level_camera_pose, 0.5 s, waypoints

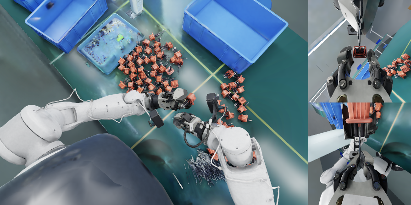R 84 718 134, -59 64 49, 43 76 -48, 1. L 127 734 200, 84 -53 -11, 42 77 -47, 42. Camera 1034, 0 97 25, 100 0 0
R521679283441564549543576452001 L532684300584447489542577453042

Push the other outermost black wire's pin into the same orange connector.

R524679286442565549544576452000 L532683300584447489542577453000
